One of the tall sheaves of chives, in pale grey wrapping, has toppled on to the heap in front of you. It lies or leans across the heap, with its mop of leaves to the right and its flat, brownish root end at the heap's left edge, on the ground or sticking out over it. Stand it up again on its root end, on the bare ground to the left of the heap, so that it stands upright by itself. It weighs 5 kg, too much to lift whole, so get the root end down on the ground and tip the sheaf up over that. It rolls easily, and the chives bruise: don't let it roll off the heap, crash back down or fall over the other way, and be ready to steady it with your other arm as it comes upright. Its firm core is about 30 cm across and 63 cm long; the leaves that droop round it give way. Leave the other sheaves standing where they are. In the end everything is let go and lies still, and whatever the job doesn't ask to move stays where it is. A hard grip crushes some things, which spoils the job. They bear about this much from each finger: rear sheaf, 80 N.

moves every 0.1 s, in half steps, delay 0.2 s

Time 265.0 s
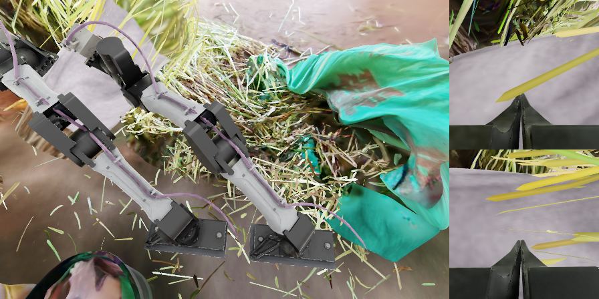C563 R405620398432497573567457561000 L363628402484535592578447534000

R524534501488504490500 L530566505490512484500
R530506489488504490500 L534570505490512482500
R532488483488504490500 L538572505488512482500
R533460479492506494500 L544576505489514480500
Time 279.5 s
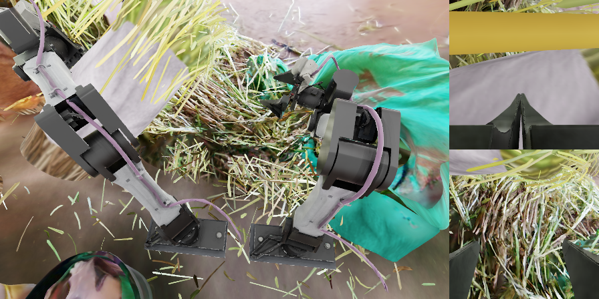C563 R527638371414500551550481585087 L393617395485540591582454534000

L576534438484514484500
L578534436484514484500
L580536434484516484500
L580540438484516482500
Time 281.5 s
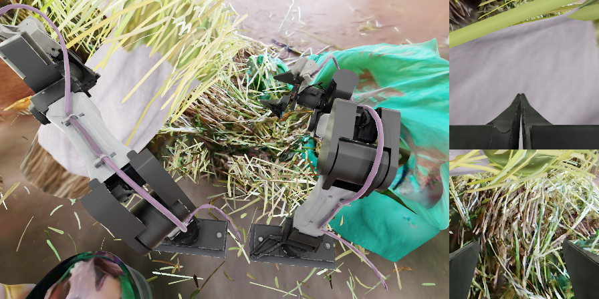C563 R527638371414500551550481585087 L413608363474537589586466539000

L553600449474504485500
L549600455472504485500
L539596463472502485500
L533596469472502485500
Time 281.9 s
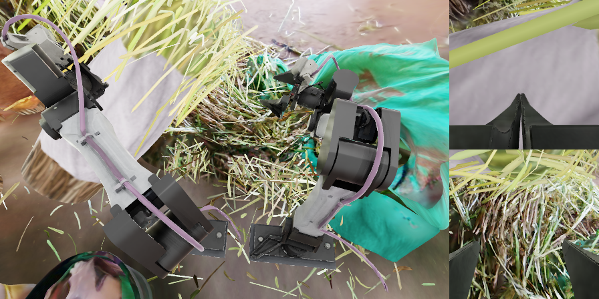C563 R527638371414500551550481585087 L419608357473536590586468539000

L531596471474502485500
L533598469474502485500
L531598471472502485500
L529598473472502485500
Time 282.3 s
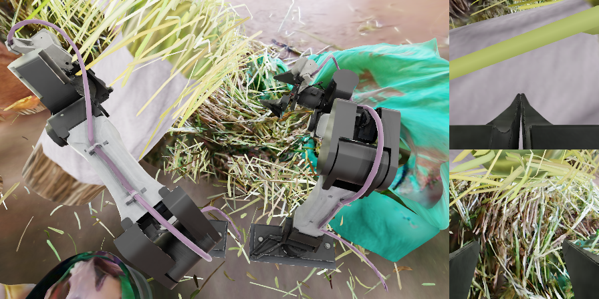C563 R527638371414500551550481585087 L421609355473535590587469539000

L531600471472502485500
L533600467472502485500
L531600471472502483500
L527600475472504481500
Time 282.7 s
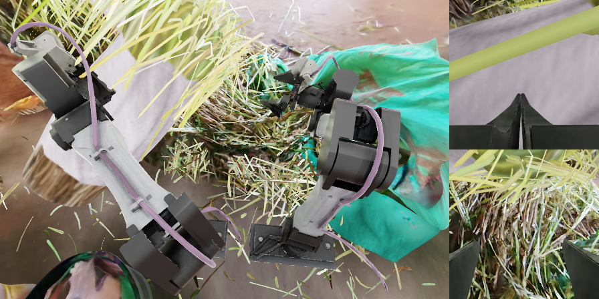C563 R527638371414500551550481585087 L422609354471534589587470540000

L525600477470504481500
L525600477470504481500
L525600477472504481500
L525600479472504481500
L525600477470504481500
L525600477470504481500
R486512516486498508483 L525600477472504481500
R471524531472496515483 L525600477472504481500
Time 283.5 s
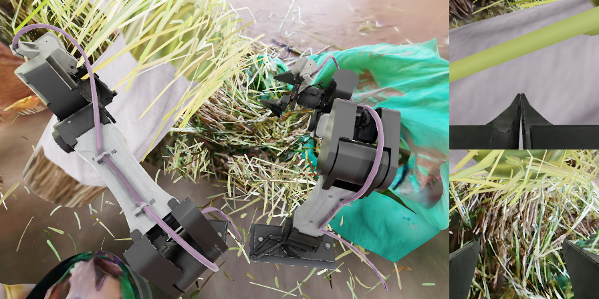C563 R527638371414500551550481585087 L422609353471534589587471540000

R459534545461494523473 L525600477473504479500
R451548553451494527483 L525600477473504479500
R451554553445496531474 L525600477472504481500
R453550553445496531483 L525600477472504481500
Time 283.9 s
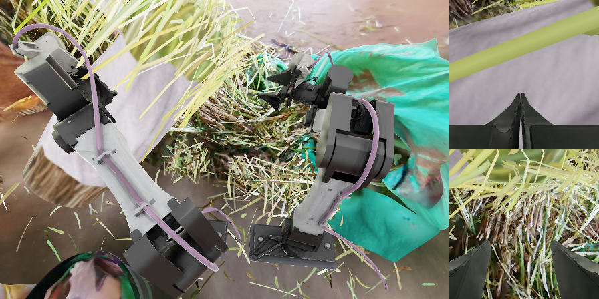C563 R522641376412499548548495588054 L422609353471534589587471540000

R451550553443496531476 L525600477473504479500
R447550553441496530484 L525600477473504479500
R443550553443494531480 L525600477473504479500
R441552554443494531488 L525600477473504479500
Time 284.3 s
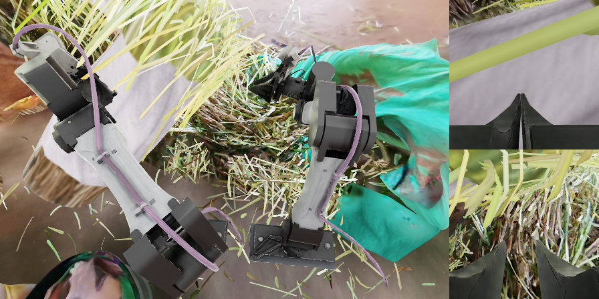C563 R515647384411499545543521588022 L422609353471534589587471540000

R437556552441494530490 L525600477473504479500
R433556552441494530500 L525600477473504479500
R449542537455496523500 L525600479473504479500
R447542535457496521496 L525600477473504479500
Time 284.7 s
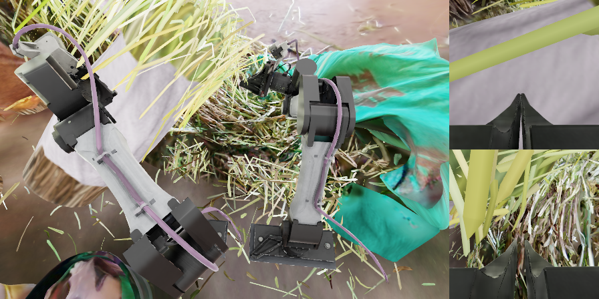C563 R505653393409496541535546581004 L422609353471534589587471540000

R443542541459494521500 L525600477473504479500
R445542539464494517500 L525600477473504479500
R435550534461494519500 L525600477473504479500
R431546538461494519500 L525600479473504479500
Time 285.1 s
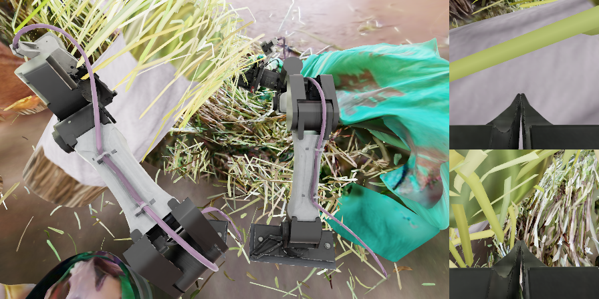C563 R498656398408494538527562574000 L422609353471534589587471540000

R433544538463494519500 L525600477473504479500
R425542536466494517500 L525600477473504479500
R425540536470496517500 L525600479473504479500
R427536534474498515500 L525600477473504479500
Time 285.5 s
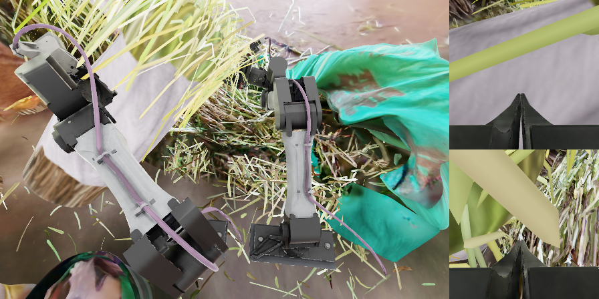C563 R488659404407492535518573566000 L422609353471534589587471540000

R447536525478500511500 L525600477473504479500
R457534521482500510500 L525600479473504479500
R461530521486502508500 L525600477473504479500
R461530519486502506500 L525600477473502479500
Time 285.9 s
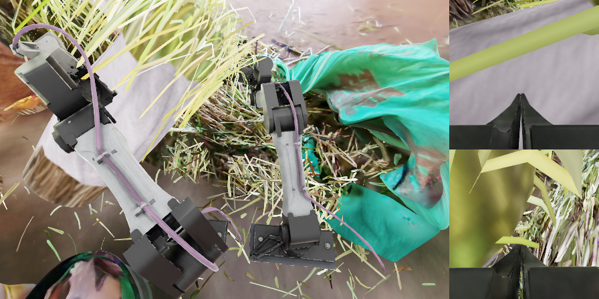C563 R479660408406488533512578561000 L422609353471534589587471540000

R460534513488500506500 L525600477473504479500
R464534511490500506500 L525600477473504479500
R468536511490500504500 L525600479473504479500
R466532507490500504500 L525600477473504479500
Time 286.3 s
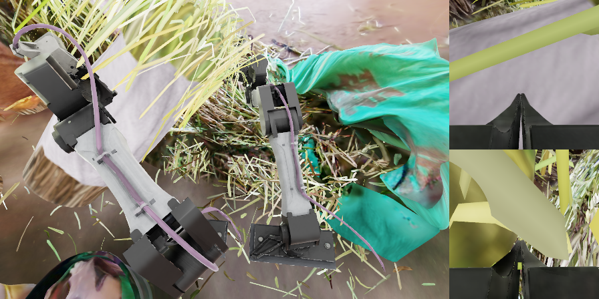C563 R475660411407486533510579560000 L422609353471534589587471540000

R470532507490500504500 L525600477473504479500
R468532507492500504500 L525600477473502479500
R468532505492500504500 L525600477473504479500
R472532501492500502500 L525600477473504479500
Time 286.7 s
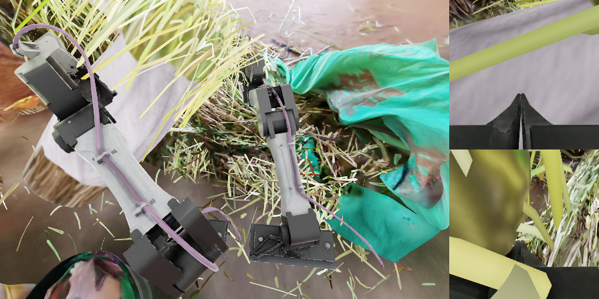C563 R473660412407485533509580559000 L422609353471534589587471540000

R476532499492500502500 L525600479473504479500
R478530499492500502500 L525600477473504479500
R480530499492500500500 L525600477473504479500
R480530499492500500500 L525600477473502479500
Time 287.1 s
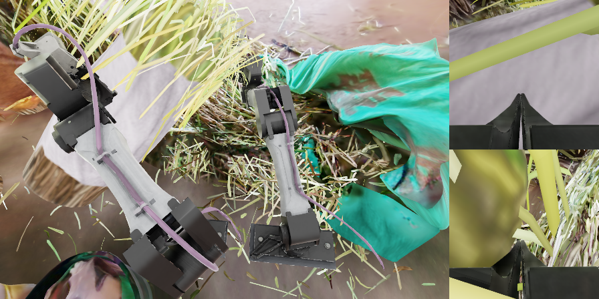C563 R472660413407485534508581559000 L422609353471534589587471540000

R482526498 L525600477473504479500
R494522500 L525600477473504479500
R504512502 L525600479473504479500
R508504504 L525600479473504479500
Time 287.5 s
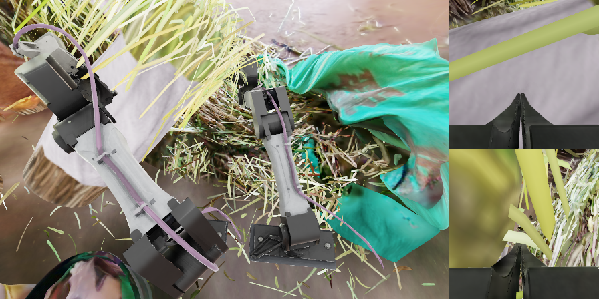C563 R468664412407486533508582556000 L422609353471534589587471540000

R508498504 L525600477473504479500
R506498502 L525600477473504479500
R504498502 L525600479473504479500
L525600477473504479500
R502482502504500504500 L525600477473504479500
R502466504506500508500 L525600479473504479500
R502452506508502510500 L525600479473504479500
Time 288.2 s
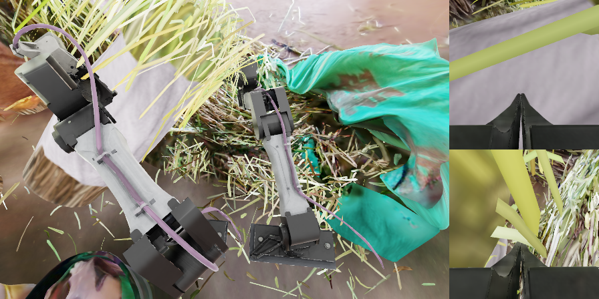C563 R468664412407486534508583556000 L422609353471534589587471540000

R504450506508502512500 L525600477473504479500
R504438510510504512500 L525600477473504479500
R504424512512504514500 L527600479473504479500
R504410512516506514500 L527600479473504479500
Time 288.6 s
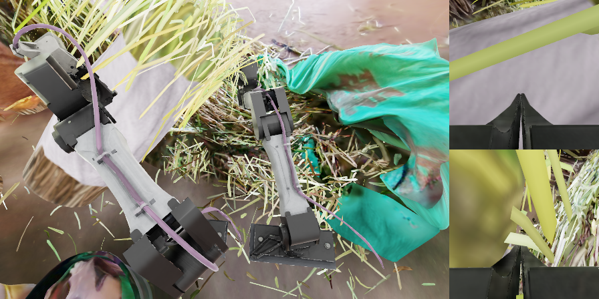C563 R468662412407482533505582557000 L422609353471534589587471540000

R504398514518508514500 L525600477473502479500
R506392516520508515500 L525600477473504479500
R506386516522508517500 L527600479473504479500
R506384516522508517500 L525600479473504479500
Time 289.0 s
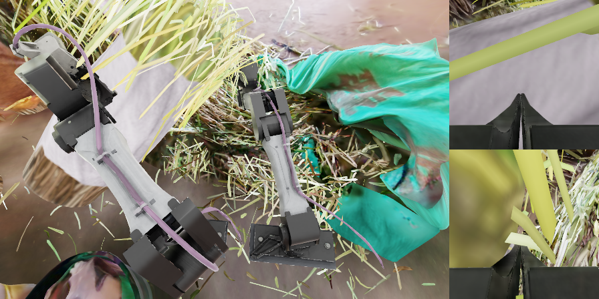C563 R468661412408481533503583556000 L422609353470534589587471540000

R506384516522508515500 L525600479473504479500
R506384516522508515500 L527600479473504479500
R506386516524508515500 L527600479473504479500
R506384516524508513500 L525600479473504479500
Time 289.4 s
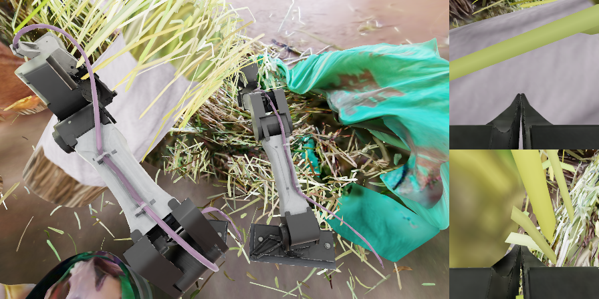C563 R468661412408480534503583556000 L422609353470534589587471540000

R506386516524508513500 L525600479473504479500
R506386516524508513500 L527600479473504479500
R506388516522508513500 L527600479473504479500
R506390516522508513500 L527600479473504479500
R506394516522508511500 L525600479473504479500
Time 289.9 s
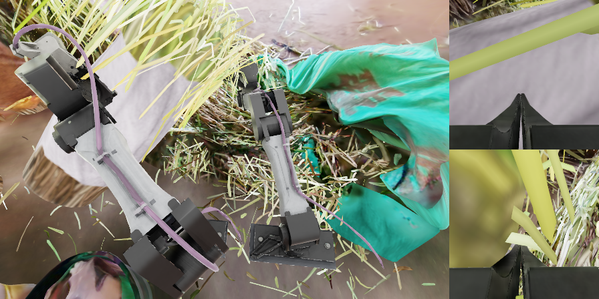C563 R468661412408480534502583556000 L422609353470534589587471540000

R506398516522508511500 L527600479473504479500
R506400516520508511500 L527600481473504479500
R506416514518506508500 L527600481473504479500
R506430512514506506500 L524600483473504479500
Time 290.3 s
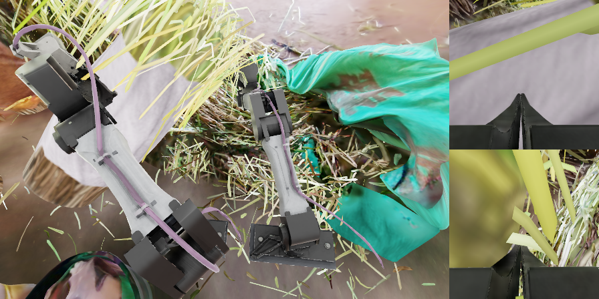C563 R468660412408479533502583556000 L422609353470534589587472541000

R506438512512504506500 L526600483473506477500
R506440512512504506500 L526600483473506477500
R506446510512504504500 L526600483473506479500
R506452510510504504500 L526600483473506477500
R506458508510502504500 L526600483473506477500
R504464508508502502500 L526600483473506477500
R504470506506502502500 L526600483473506477500
R504472506506502502500 L526600483473506477500
R504472506506502502500 L526600483473506477500
R504472506506502502500 L526600483473506477500
R504472506506502502500 L526600483473506477500
R504472506506502502500 L526600483473506477500
R504472506506502502500 L526600483473506477500
R504472506506502502500 L526600483473506477500
R504472506506502502500 L526600483473506477500
R504472506506502502500 L526600483473506477500
R496462500506500502500 L519590478475502477500
R490452494508496502500 L511582476477500477500
R480436485508494502500 L501572468479498475500
R473422477508492500500 L489562464481496475500
R465408469510488500500 L479550461485492478500
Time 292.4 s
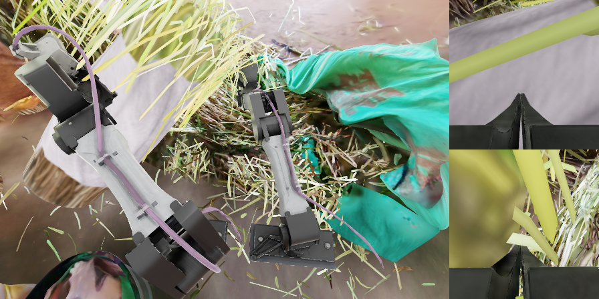C563 R468660412408479533501583556000 L423609352471535589587471540000

R459392463510486498500 L467538461486488482500
R449380453512484498500 L453526459488482486500
R439366444512480496500 L441516454490478490500
R441366444514480496500 L449516463490478496500
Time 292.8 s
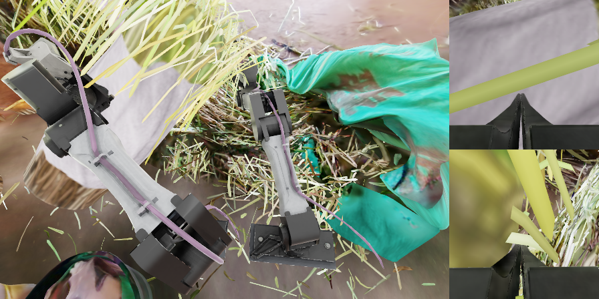C563 R468659412408478533501583556000 L422609349477538590585462537000

R441366444514480496500 L463510473492484502500
R443366444516480496500 L471510477492486504500
R443366442516480496500 L473510477492486504500
R443366442518480498500 L473510477492486504500
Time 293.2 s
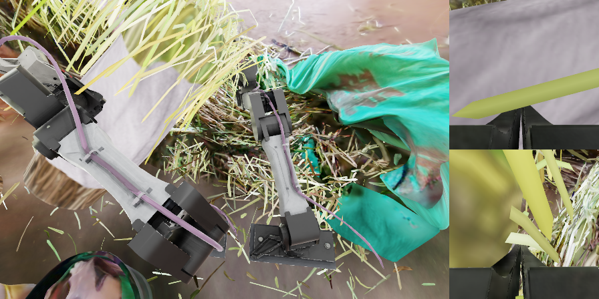C563 R467659412408479533501584554000 L419611347477540589581458540000

R443366442518480498500 L475508477492486506500
R443366442516480498500 L475508477492486506500
R445366445518480498500 L475508479492486506500
R445366445518480496500 L476508481492486506500
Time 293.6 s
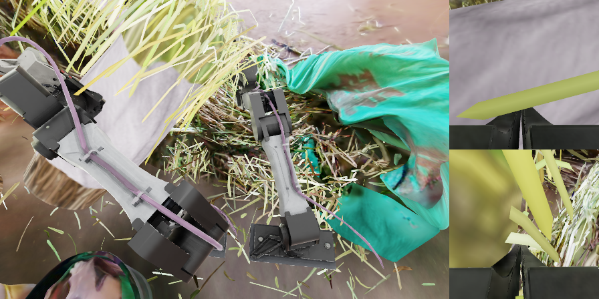C563 R467659412408479534501584554000 L419611347477541588581458541000

R445366445518480496500 L476506481492488506500
R447366445520480499500 L476506481494488506500
R447366443522480499500 L476506483494488508500
R447368443522480499500 L476506483494488508500
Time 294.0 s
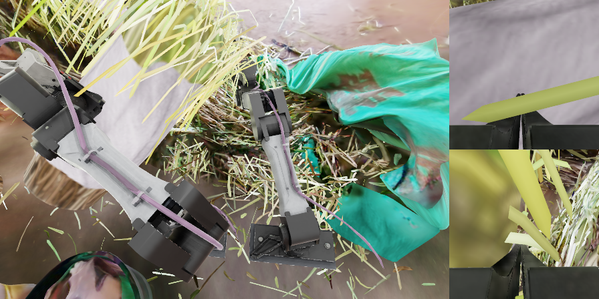C563 R467659412408480534501585553000 L419611346477541588580457541000

R500500500500500500500 L500500500500500500500
L500500500500500500500
R496502498 L506496504
R496500496 L506496504
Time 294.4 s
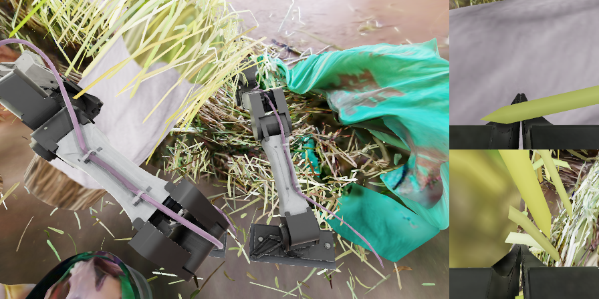C563 R467659412408480534501585553000 L417612345474542587580459544000

R494490496 L508502502
R492480496504498500500 L510510502502506496500
R490470494 L510518502502506494500
R488462494506498500500 L512524502502508494500
R490462494506498500500 L512524500502506494500
R488452494508498500500 L514528500500506492500
R488446494510498500500 L514534498498506490500
